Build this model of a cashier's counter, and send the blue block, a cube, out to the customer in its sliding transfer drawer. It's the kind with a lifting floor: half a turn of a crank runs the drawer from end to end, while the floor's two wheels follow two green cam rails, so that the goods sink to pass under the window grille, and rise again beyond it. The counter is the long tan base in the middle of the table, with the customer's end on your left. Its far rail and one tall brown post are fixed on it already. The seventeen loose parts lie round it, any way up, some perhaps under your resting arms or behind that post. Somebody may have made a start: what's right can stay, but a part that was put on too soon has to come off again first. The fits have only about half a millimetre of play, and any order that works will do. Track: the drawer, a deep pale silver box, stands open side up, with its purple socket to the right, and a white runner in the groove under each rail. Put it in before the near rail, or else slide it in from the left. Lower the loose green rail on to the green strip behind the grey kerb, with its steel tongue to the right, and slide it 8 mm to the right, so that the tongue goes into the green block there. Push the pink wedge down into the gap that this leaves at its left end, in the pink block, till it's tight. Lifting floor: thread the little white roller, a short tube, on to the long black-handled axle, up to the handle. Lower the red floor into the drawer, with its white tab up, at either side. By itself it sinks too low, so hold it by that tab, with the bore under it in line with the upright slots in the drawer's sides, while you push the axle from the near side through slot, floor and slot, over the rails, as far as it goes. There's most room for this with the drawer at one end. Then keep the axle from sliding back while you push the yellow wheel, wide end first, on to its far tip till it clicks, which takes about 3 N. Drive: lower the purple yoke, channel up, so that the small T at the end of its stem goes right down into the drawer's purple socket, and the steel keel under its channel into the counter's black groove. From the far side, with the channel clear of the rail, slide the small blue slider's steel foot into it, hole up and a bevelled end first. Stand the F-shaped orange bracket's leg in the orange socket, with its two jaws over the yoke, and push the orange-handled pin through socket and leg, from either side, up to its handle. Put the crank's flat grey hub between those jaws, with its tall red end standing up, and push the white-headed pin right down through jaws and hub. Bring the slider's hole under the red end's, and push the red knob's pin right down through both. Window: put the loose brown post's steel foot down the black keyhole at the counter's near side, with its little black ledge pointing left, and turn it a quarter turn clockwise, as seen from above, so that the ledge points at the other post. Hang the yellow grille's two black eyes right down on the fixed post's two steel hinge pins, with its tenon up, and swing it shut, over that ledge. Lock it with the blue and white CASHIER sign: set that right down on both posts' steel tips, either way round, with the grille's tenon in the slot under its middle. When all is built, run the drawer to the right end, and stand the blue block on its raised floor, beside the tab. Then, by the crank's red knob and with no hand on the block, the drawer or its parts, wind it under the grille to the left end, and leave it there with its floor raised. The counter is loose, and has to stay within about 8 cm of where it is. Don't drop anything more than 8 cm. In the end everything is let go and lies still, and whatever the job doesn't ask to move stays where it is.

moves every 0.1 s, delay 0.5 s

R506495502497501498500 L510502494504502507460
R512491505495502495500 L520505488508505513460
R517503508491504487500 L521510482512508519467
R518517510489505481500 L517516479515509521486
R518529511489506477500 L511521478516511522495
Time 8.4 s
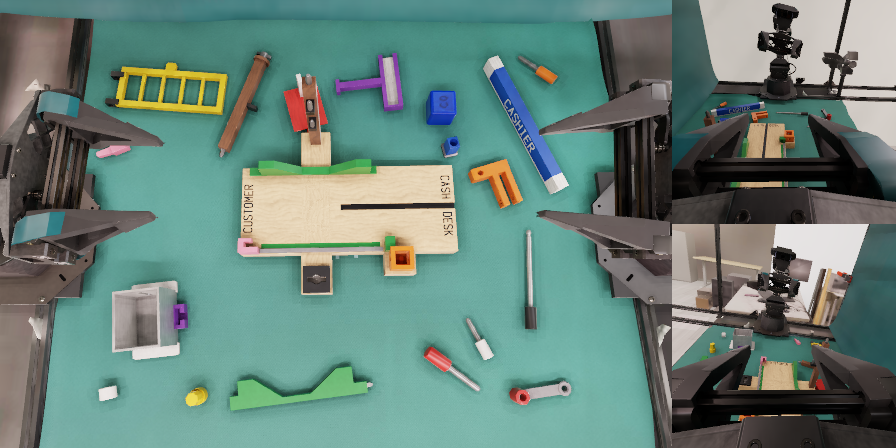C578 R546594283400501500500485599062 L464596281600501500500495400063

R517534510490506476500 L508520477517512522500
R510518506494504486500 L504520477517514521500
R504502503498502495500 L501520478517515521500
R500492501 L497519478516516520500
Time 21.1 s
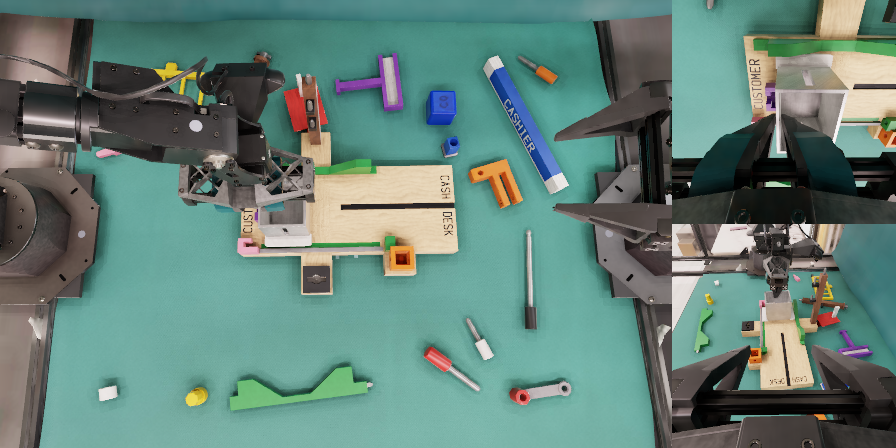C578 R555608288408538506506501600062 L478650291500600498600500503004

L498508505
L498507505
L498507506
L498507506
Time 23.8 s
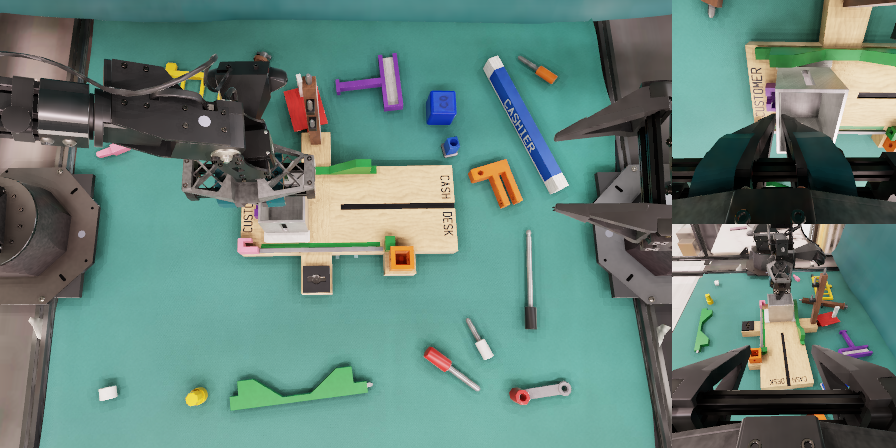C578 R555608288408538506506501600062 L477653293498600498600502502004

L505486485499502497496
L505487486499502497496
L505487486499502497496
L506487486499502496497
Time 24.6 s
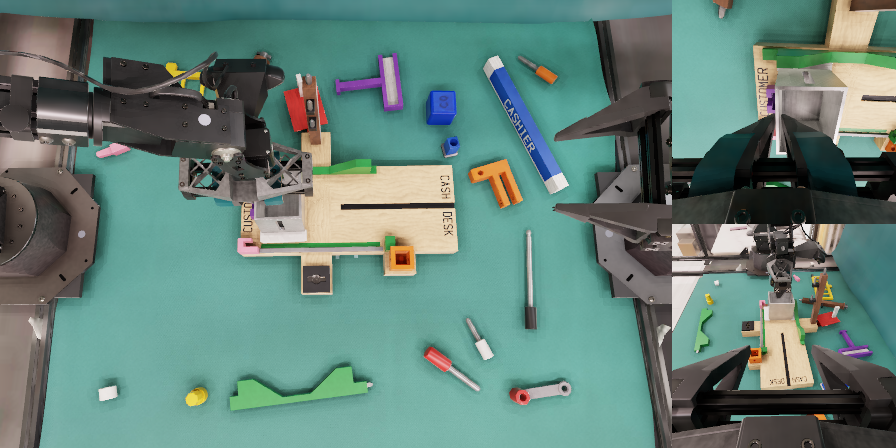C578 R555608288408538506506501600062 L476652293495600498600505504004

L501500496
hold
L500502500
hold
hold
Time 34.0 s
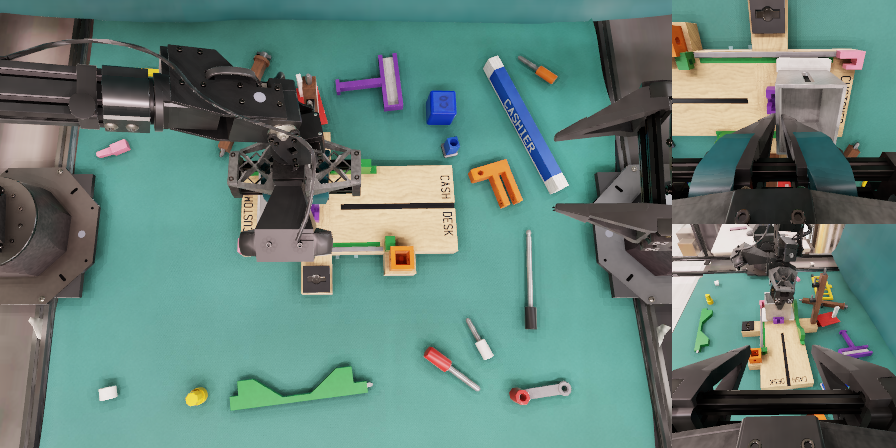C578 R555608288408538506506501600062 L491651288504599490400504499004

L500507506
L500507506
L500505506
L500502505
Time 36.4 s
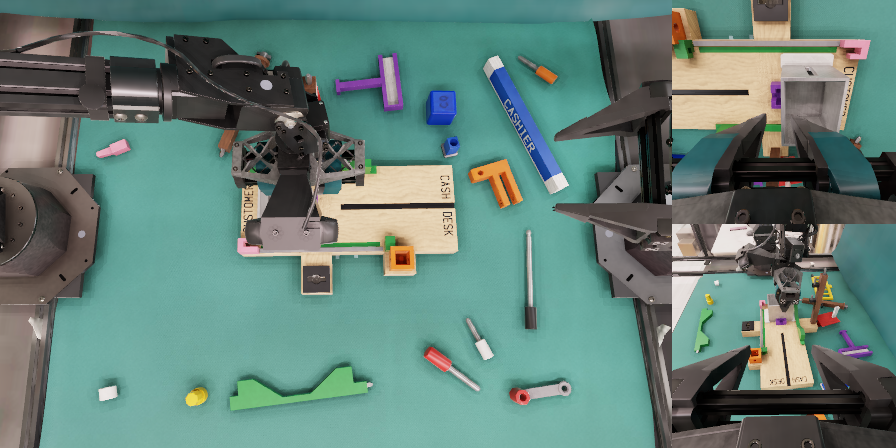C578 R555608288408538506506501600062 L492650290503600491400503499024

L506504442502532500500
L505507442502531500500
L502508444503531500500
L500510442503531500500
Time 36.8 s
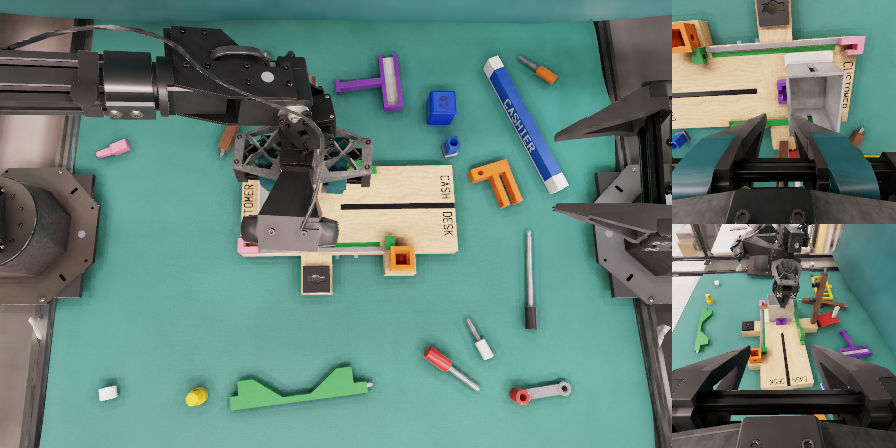C578 R555608288408538506506501600062 L494644288503600492400504509024

L497511442502531500500
L495513442502531500500
L493514443502531499500
L490517442502531499500
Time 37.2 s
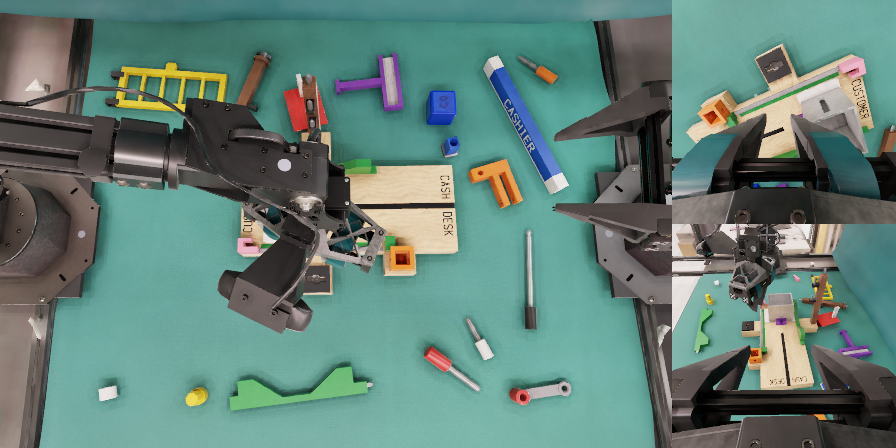C578 R555608288408538506506501600062 L496645270501600494411504546024

L487517441502531499500
L485516442503532499500
L484512447502529498500
L484508452501527497500
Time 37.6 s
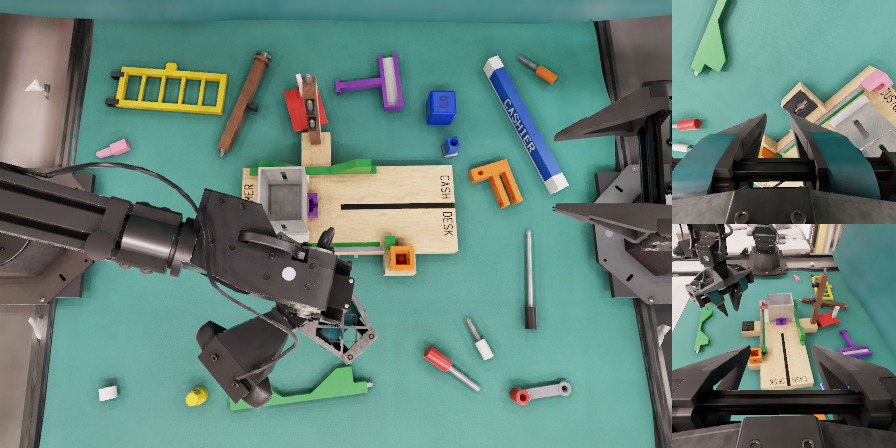C578 R555608288408538506506501600062 L494649252500600496435502576024

L489504469500516498500
L494502485500507500500
L498500495
L498501498
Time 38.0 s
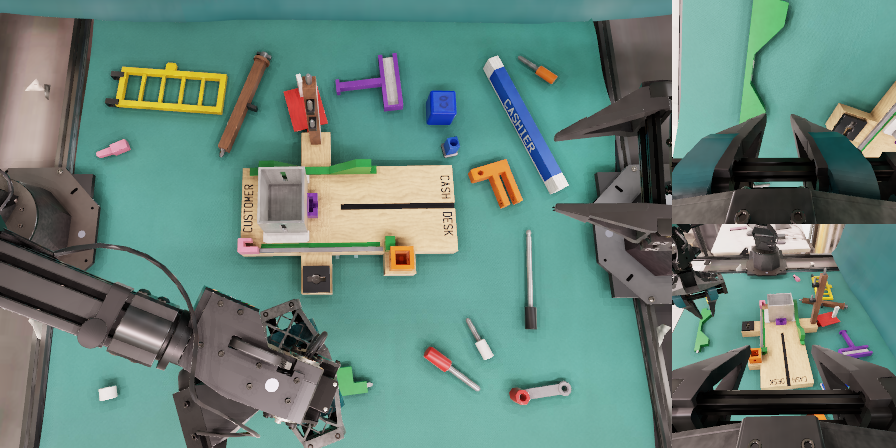C578 R555608288408538506506501600062 L490655234500600499468501595024

L498501499
L497501499
L498501499
L498501500
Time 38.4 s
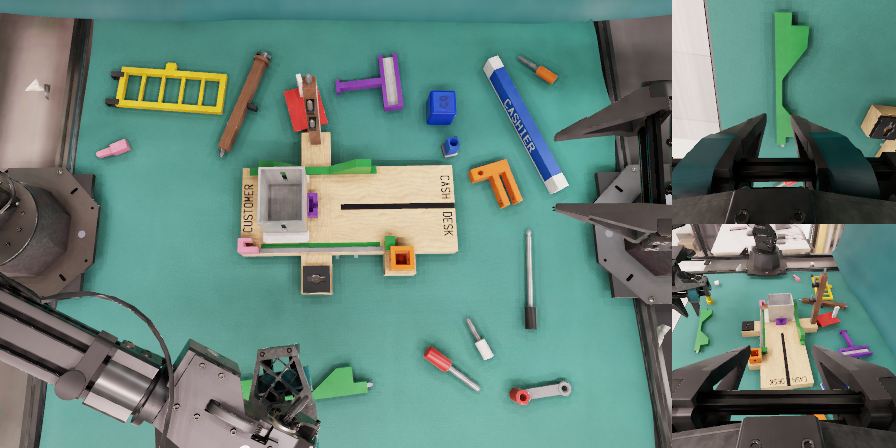C578 R555608288408538506506501600062 L487656224503600499486501599024

hold
L498501499
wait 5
L496517502502500502500
L492533504503500503500
L495535503503500502500
L498528498501500499500
L500520497
L499517498
L500513500
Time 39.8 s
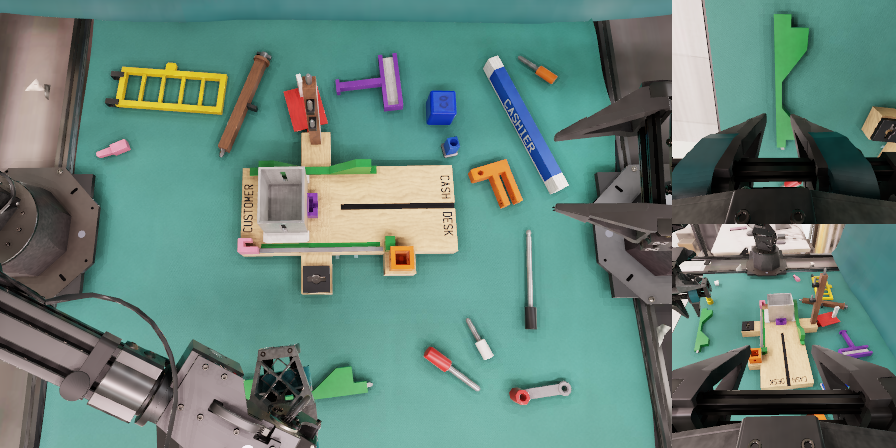C578 R555608288408538506506501600062 L486659225501600500487500599024

L502510500500500499500
L501507500
L500504500
L499503501
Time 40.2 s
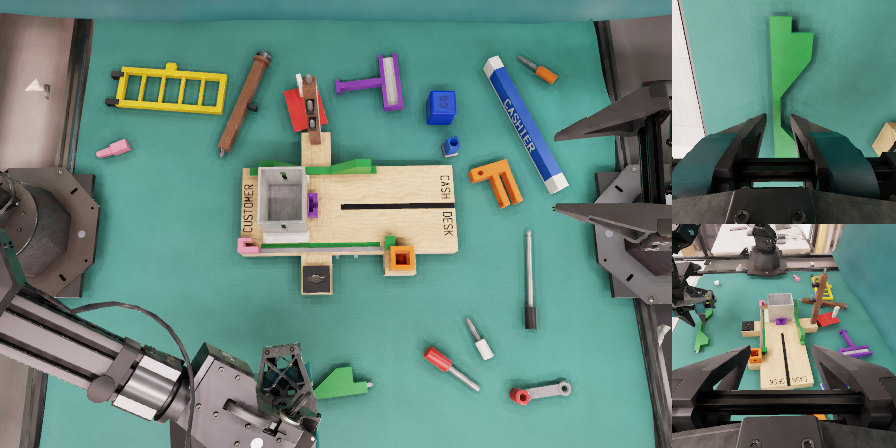C578 R555608288408538506506501600062 L486668225502600501487500599024

L499503501
L500502501
hold
hold
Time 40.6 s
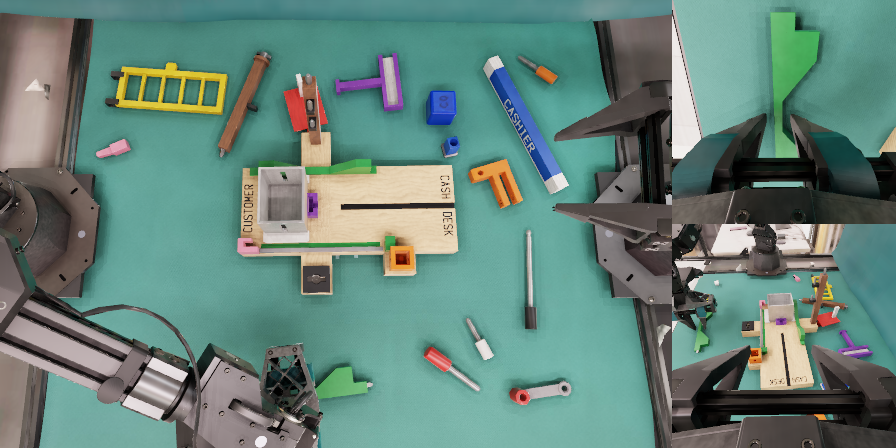C578 R555608288408538506506501600062 L487670224503600500487500599024

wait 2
L500500500500500499475
L500501500500500500475
L500500499499500500489
L500500499499500500493
L500499499500500500493
L500500500500500500493
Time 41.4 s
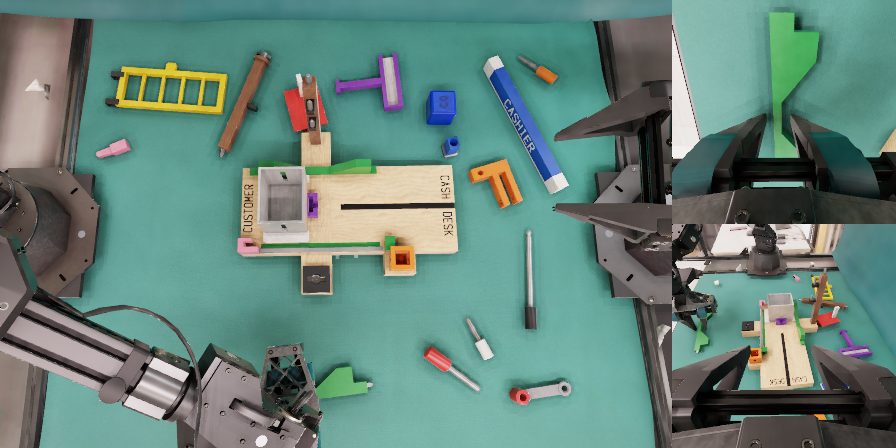C578 R555608288408538506506501600062 L487671224503600501487500599018

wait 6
R489493496494500496461 L505481498501501497493
R477487492488500491461 L509464497502503495493
R470487485481500487475 L513458504509508492493
R470493479478500484494 L517458512516512490493
R471496475477499483500 L518463516521514488493
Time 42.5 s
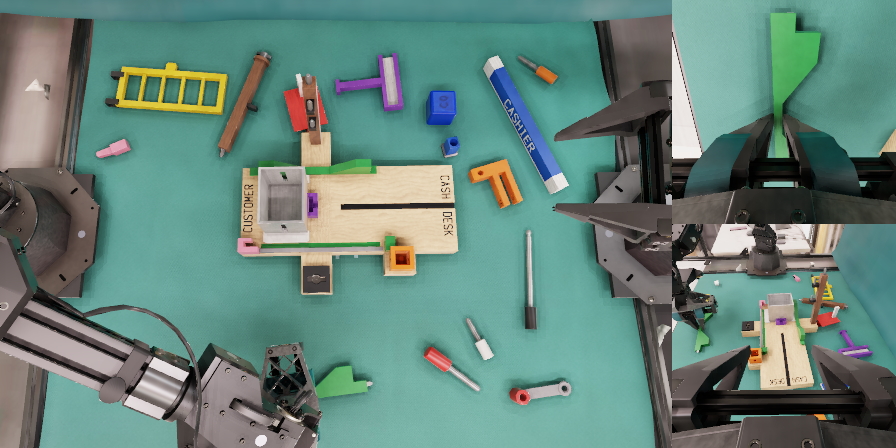C578 R555608288408538506506501600062 L487671225503600501487500599008

R471498472477499482500 L521461517523514487493
R471498469477499482500 L524454515523513485493
R471498466477499482500 L525450514523513484493
R472497464477499482500 L524445513524511483493
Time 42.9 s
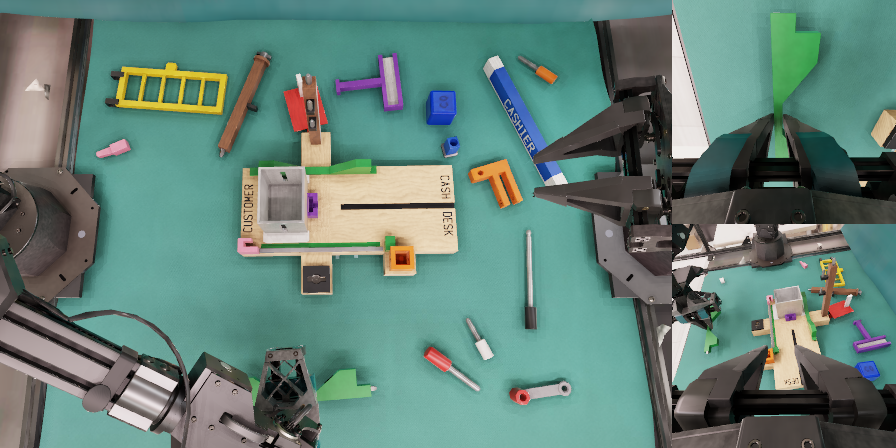C578 R548606285413550500509516598024 L488665226506600508493492599008

R472497463478498482500 L524440513524510482493
R473498461478497481500 L519442511523508484493
R473499459478497481500 L515445511522507485493
R474501455478496481500 L511459508514504489493
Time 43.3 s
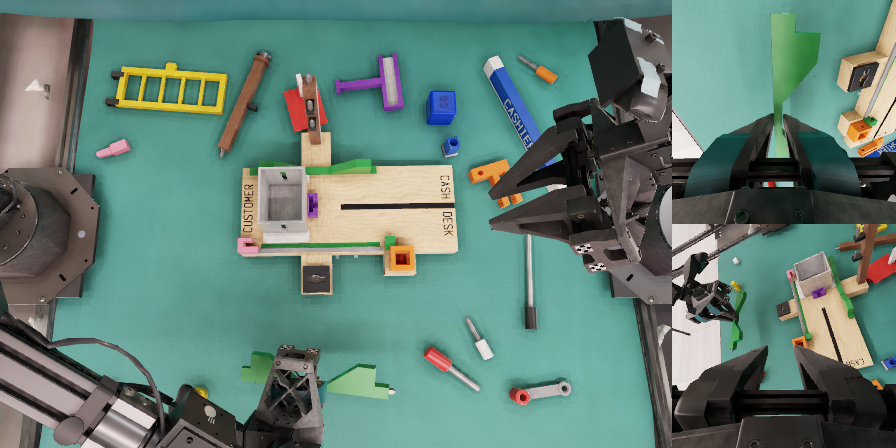C578 R537609277428567483517540590024 L494655232521592533506465594008

R474502452478495481500 L507473503506502493493
R484501453480495483500 L506480502501501495493
R494501455482495484500 L505482501500501496493
R500496470489496492500 L505483501500501496493
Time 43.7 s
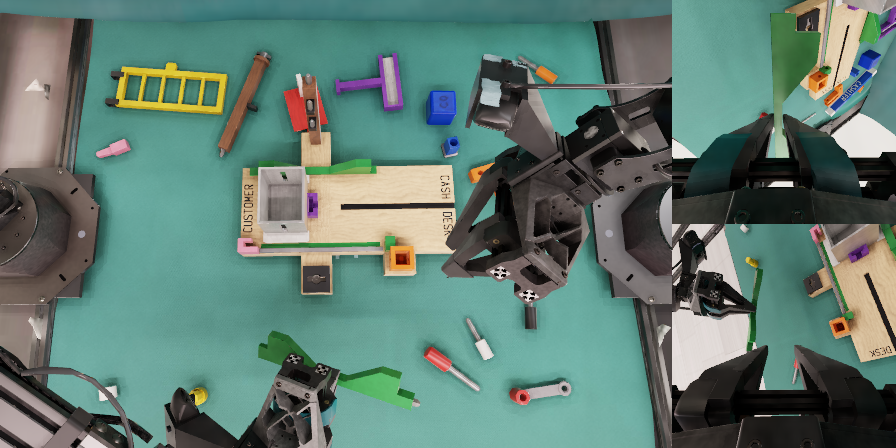C578 R527612265446576463529558576024 L500641237539575553509439579008

R502491483495497498500 L505483502500501496493
R503488493498498502500 L503487501
R502488496499499502500 L503492501
R502489496499499502500 L501497501
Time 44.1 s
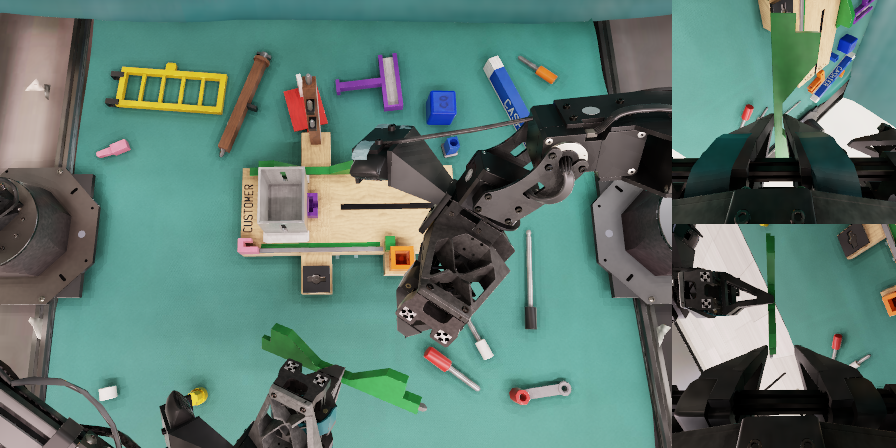C578 R519617250467575443544566561024 L502637238544568558508432573008

R503488495499498503500
R503490496
R502491497
R501494499
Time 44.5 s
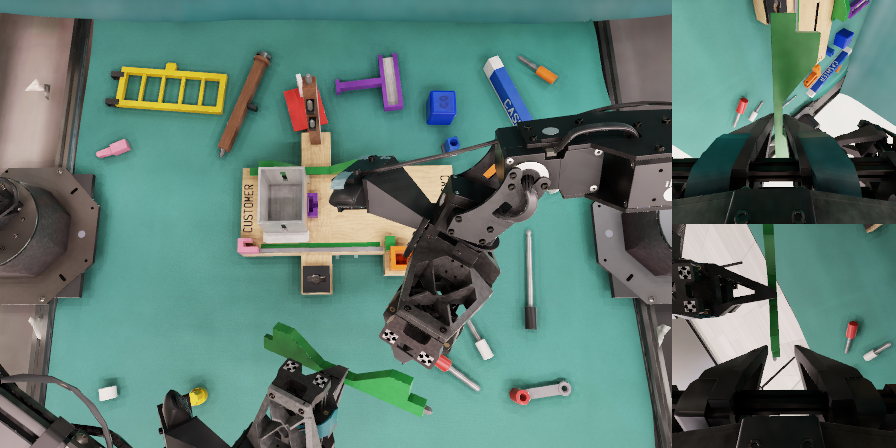C578 R519618245473573438547566558024 L503633238546567558507432573008

R501496499
hold
hold
hold
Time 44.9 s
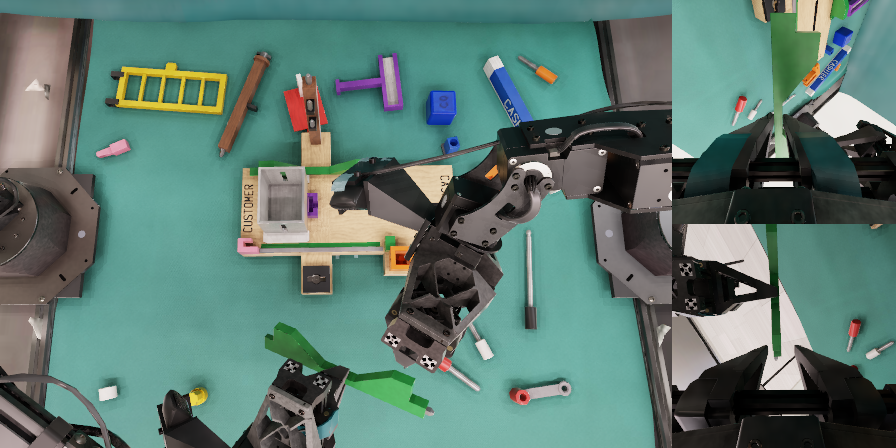C578 R519617244473573437547567557024 L503633238547567558506432573008

hold
hold
R498514495500500499500
R496527489499501497500
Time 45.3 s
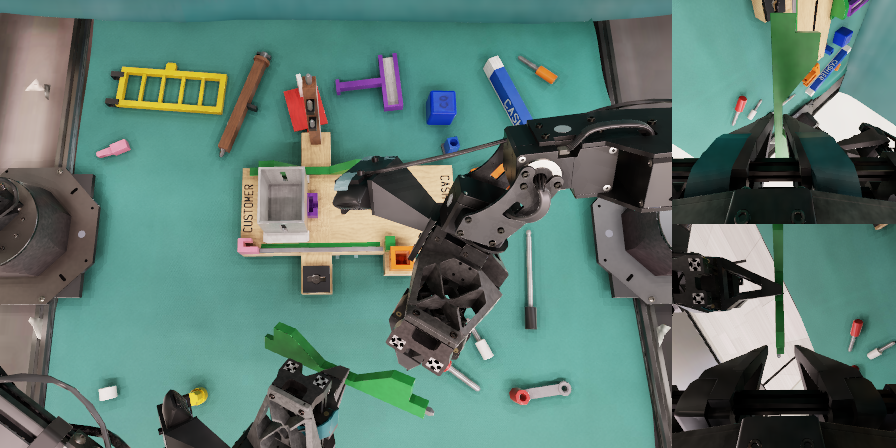C578 R519616244472572436545568558024 L503633238547567558506432573008

R494530485499501498500
R493527484498501499500
R494521487
R496521490
R498519493500500498500
R498518493
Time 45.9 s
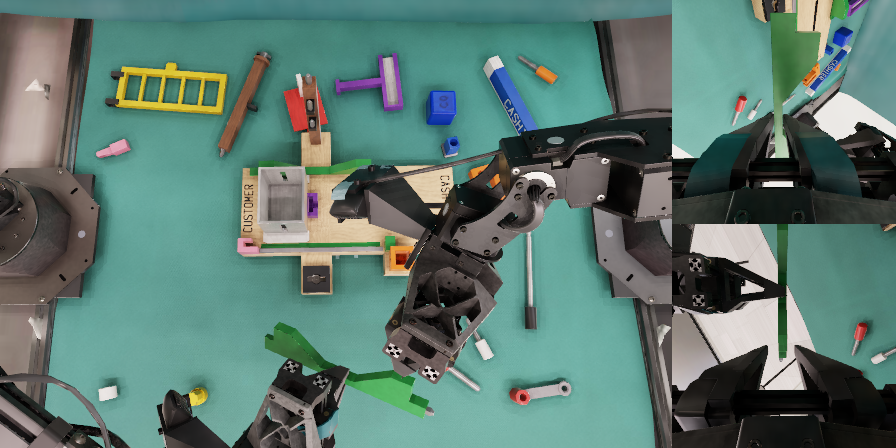C578 R518618241471571436544569557024 L503633238547567558506432573008

R499516495501501498500
R501513496
R501511499
R502511500 L501499502
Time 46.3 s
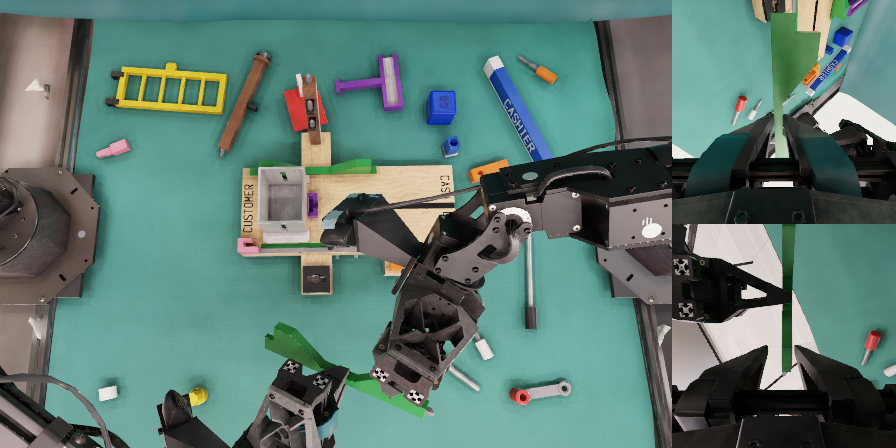C578 R515622236470569435543571556024 L503633238547567558506432573008

R502512500 L501500502
R502511500 L501500502
R502510501
R501506501
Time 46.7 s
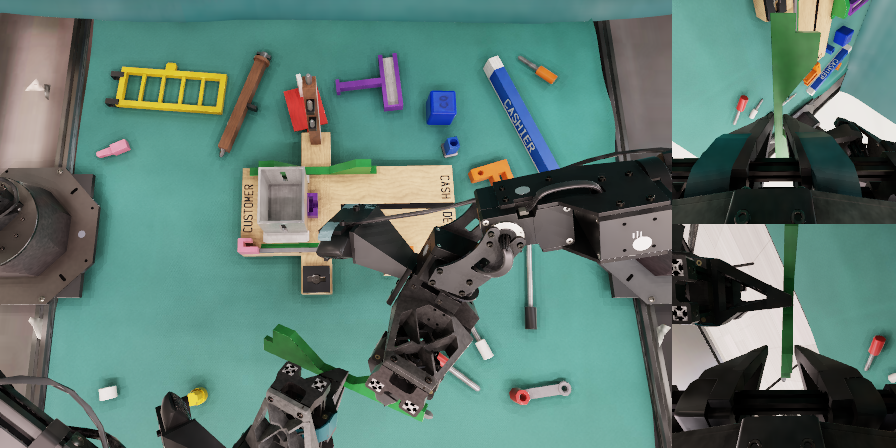C578 R514623234469569435542572556024 L503633238547567557507432573008

R500503501
hold
hold
hold
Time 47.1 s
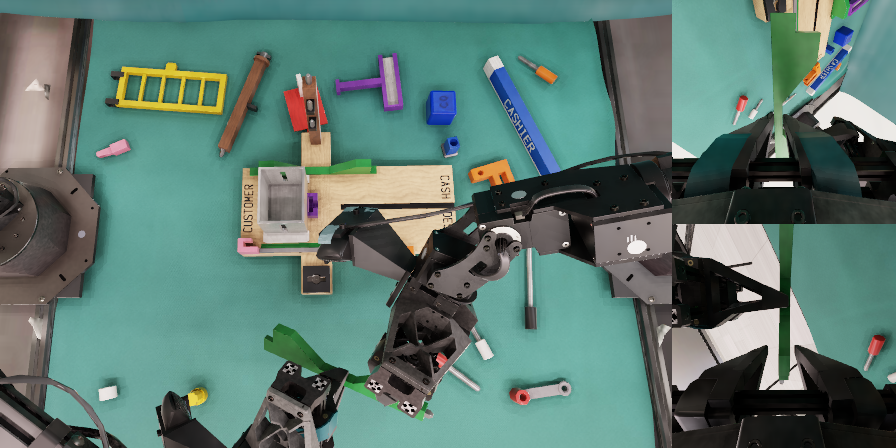C578 R515625234470570435543571556024 L503633238547567558507432573008

hold
R500500500500500500475
R500500501500500500475
R500500500500500500489
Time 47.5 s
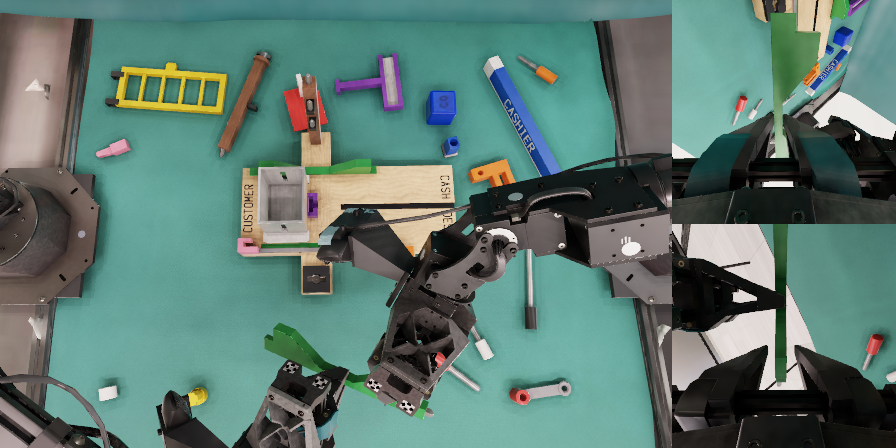C578 R515626234470570435544570556024 L503633238547567558507432573008

R500500501500500500489
R500500501500500500489
hold
hold
hold
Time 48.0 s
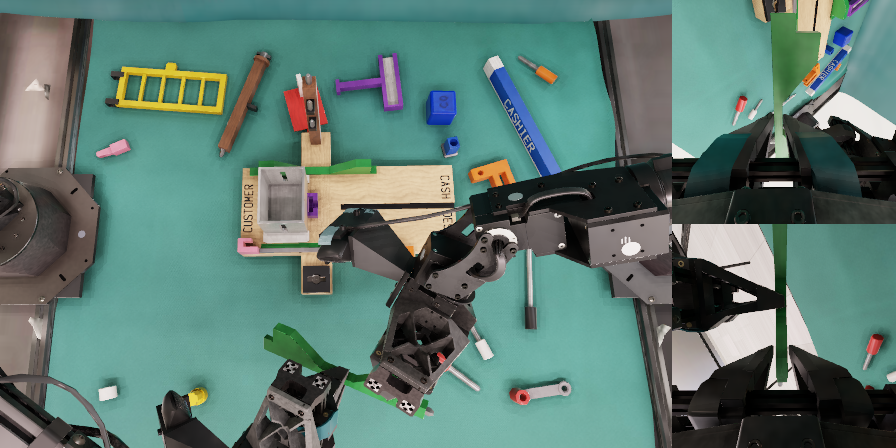C578 R515626234470570435544570556012 L503633238547567558507432573008

hold
L500500500500500500514
L501500500500500500510
L500500500500500500507
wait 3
L504492496498500498500
L507484493496500496500
L490480493499500499500
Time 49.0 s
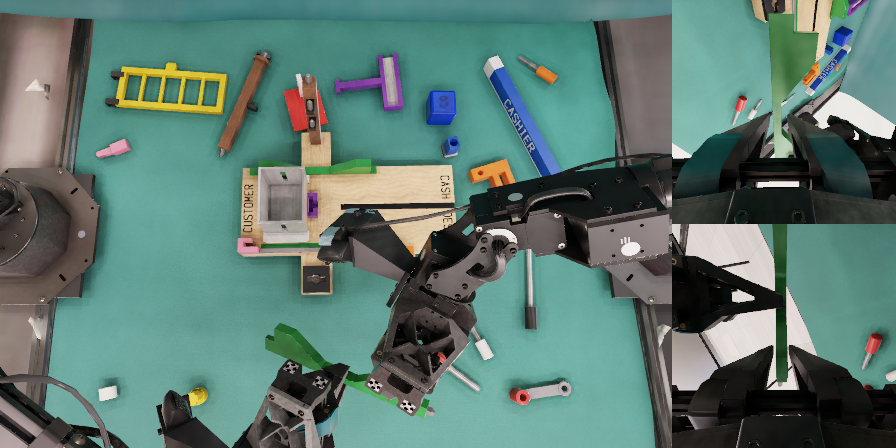C578 R515626234471570435544570556012 L503632238547567558506432573018

L472477493502500503500
L469470502494494498500
R501499498 L472471510486489492500
R500499498 L478478521480485489500
R500499498 L481484528478483488500
R498501498 L483489530478482488500
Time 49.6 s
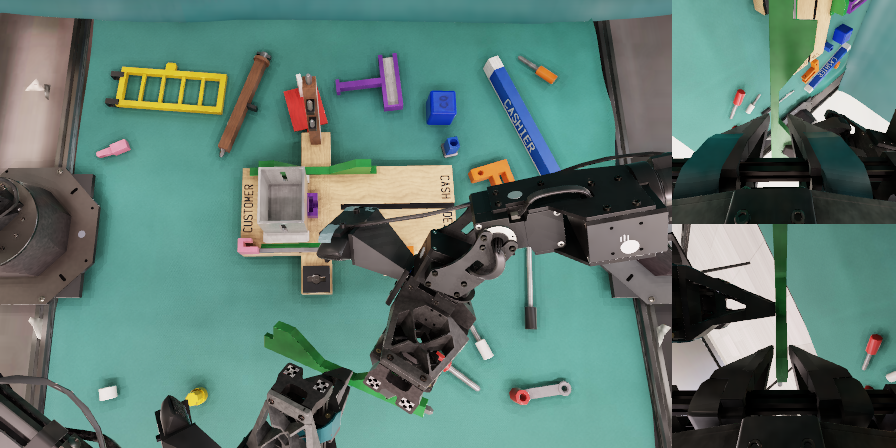C578 R515626235470570435544570556012 L502628237547567557504433574018

R496502498 L483492529478482489500
R493510509506497502490 L482495527478482489500
R490515519512494504490 L481497526478482490500
R489519531518490505490 L481499525478481490500
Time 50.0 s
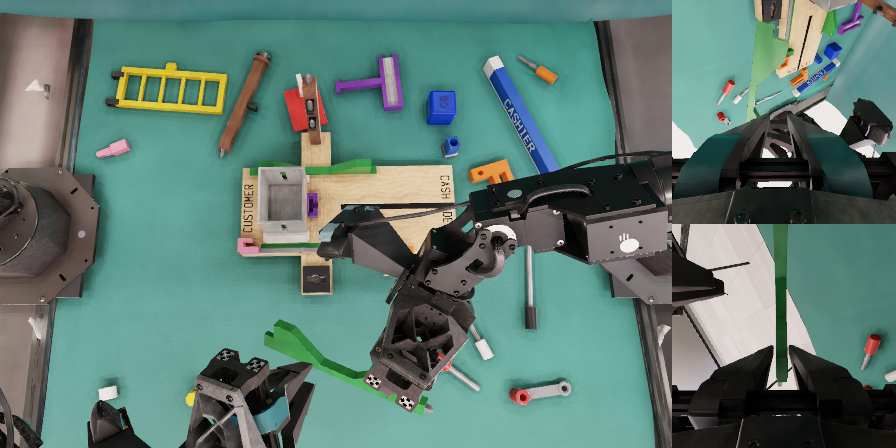C578 R515626235470570435544570556012 L493617242548572550483452586018

R489521540522488505490 L481501524478481490500
R489521547524487504490 L481504522478481490500
R489520549524487504490 L481506520477481491500
R492522551524487502490 L482507519477481491500
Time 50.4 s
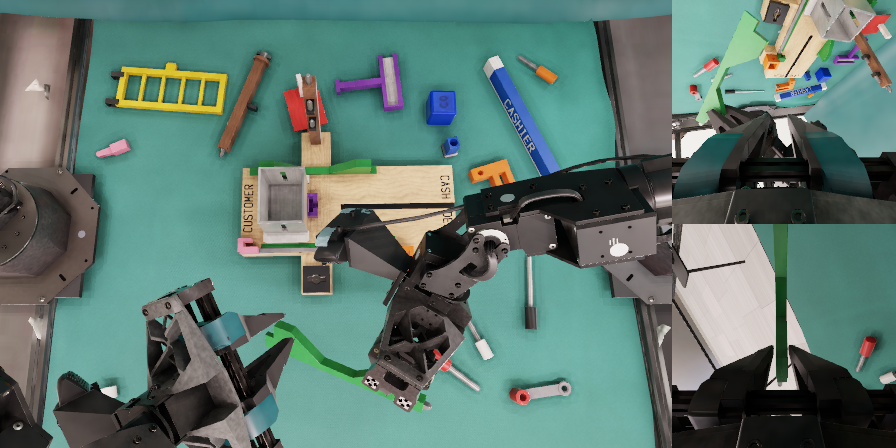C578 R515629236472573438543567560012 L488612250549577541460478589018

R493522552524487501490 L482509517477480492500
R493522555524487499490 L483510515477480492500
R493519556524487499490 L483511514477480492500
R494513553523489500490 L485512513477481492500
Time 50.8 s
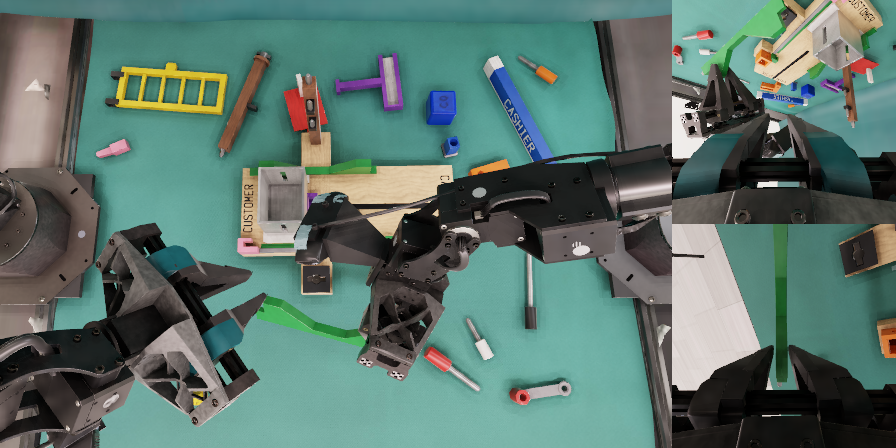C578 R512638248478586455528550582012 L482610258552579531438510578018

R494506548521490502490 L486512513477480492500
R494501531513494502490 L487512511476480493500
R495498516506498502490 L488513510476481493500
R495497508 L489513509476481493500
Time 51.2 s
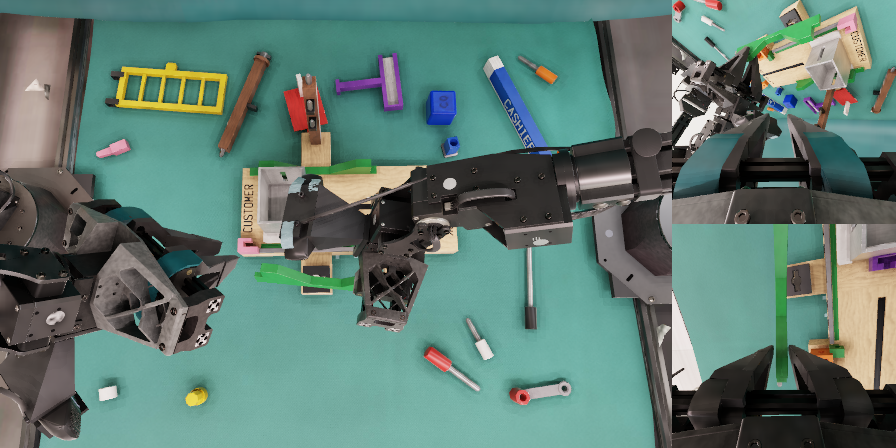C578 R511646265484596478511524596012 L476609264557579522425539553018

R495497506 L491513509476480493500
R495497505 L491513508476480493500
R496497504 L492512507475481493500
R496497504 L491513507475481493500
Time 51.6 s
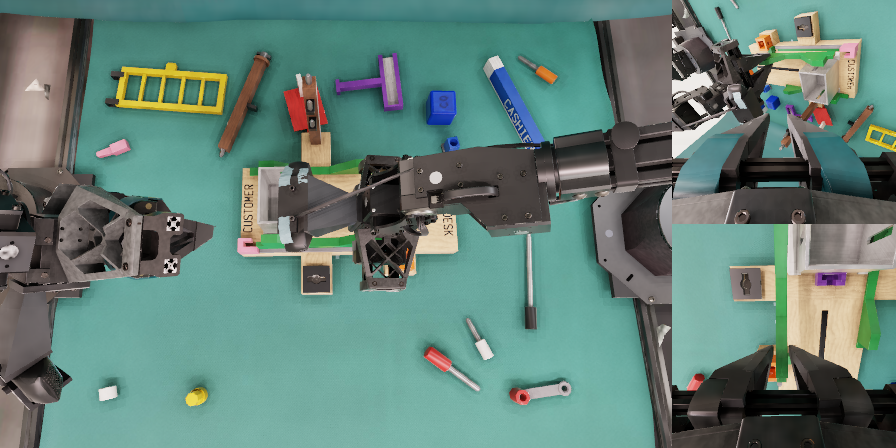C578 R510649278486599496500504600012 L471608269563577514422560519018

R497498503 L492513508475481493500
R498499502 L492513507475481492500
L493513507474482492500
L492514507474483493500
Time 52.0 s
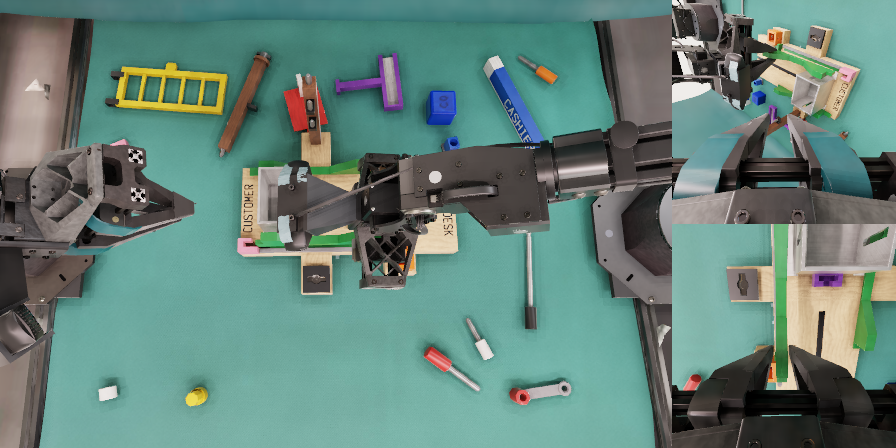C578 R510649279486599497500503600012 L468608273569571509431570481018

L493513508474482493500
L492514508473482493500
L492514507473483492500
L492514508473483492500
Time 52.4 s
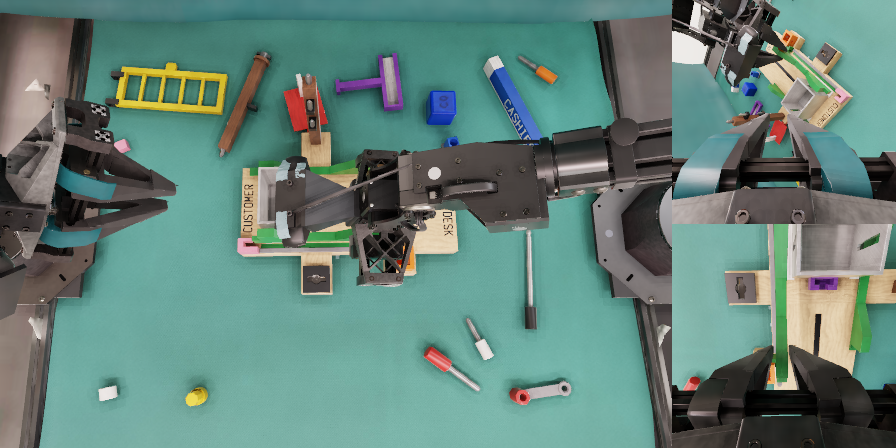C578 R509649279485599498500502600012 L464607277577564506449567446018

L492514508473484491500
L493513508473485491500
L494511509473485491500
L498507508475487492500
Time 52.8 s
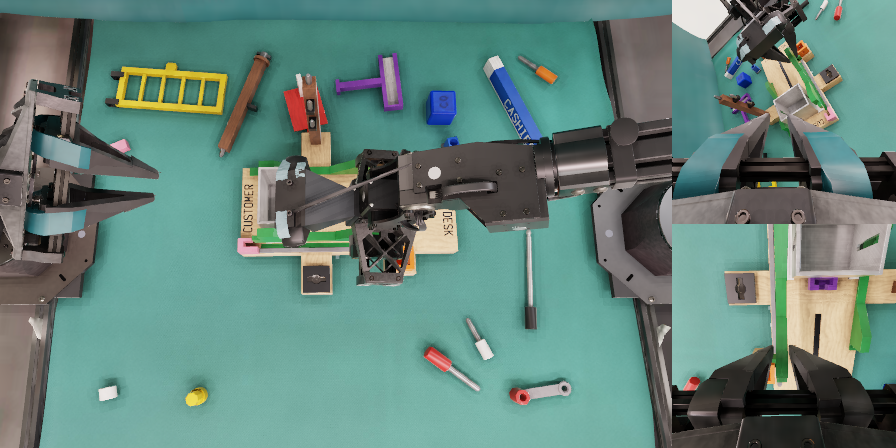C578 R509649280485599498500502600012 L460607281584554505472550418018

L502504507478489493500
L504506505486493497500
L505510502493497501500
L505512500496499503500
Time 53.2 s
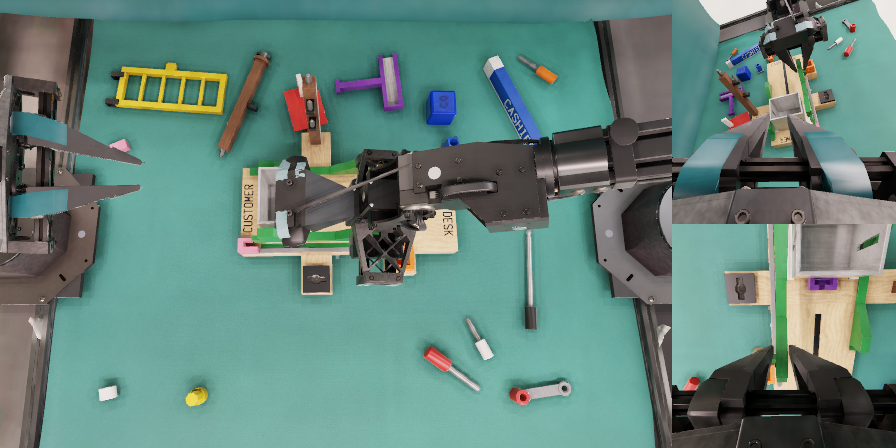C578 R509649280485599498500502600012 L456607285590543507496523403018

L505512500497500504500
L505512499498500504500
L505511500498499504500
L504510499498500503500
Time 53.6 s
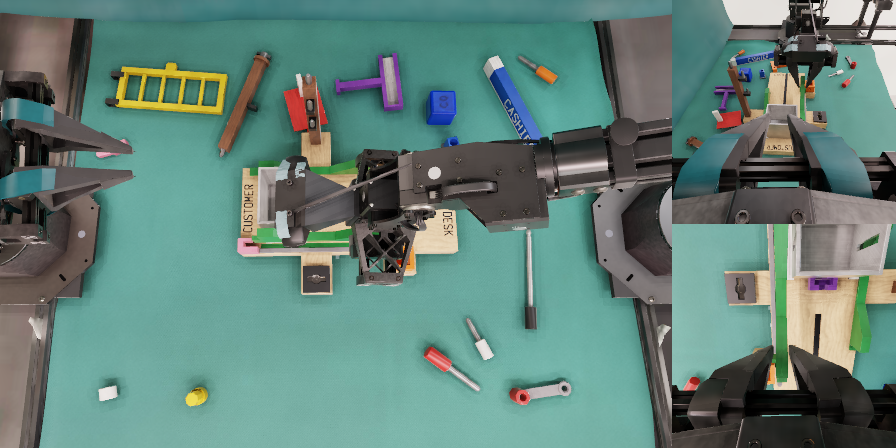C578 R509649280485599498500502600012 L455605288593534509509503400018

L502506498
L501504498
L500502500
hold
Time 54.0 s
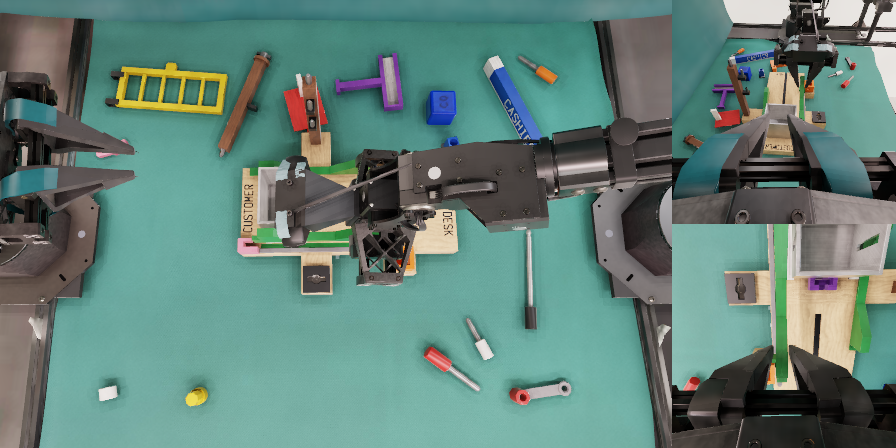C578 R509649280485599498500502600012 L456606288593535510510500401018

hold
hold
hold
R502505499500500499490
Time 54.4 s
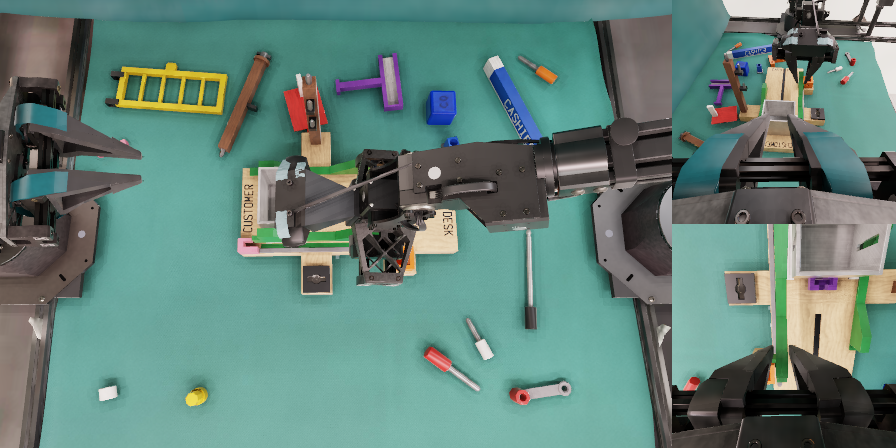C578 R509649280485599498500502600012 L456608288592537508509500400018

R504512499501500498490
R503514499
R503514500502501498490
R503513499
R504511497
R502510496500500499490
R500508495500500500490
